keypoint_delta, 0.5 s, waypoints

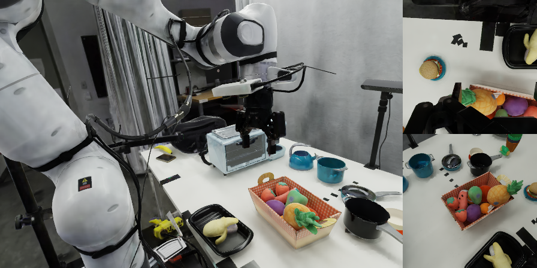R 115 249 520, -10 98 -19, -53 11 84, 88. Camera 614, -4 33 94, 99 13 0

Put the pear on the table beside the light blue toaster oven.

R539556537511507516507499514
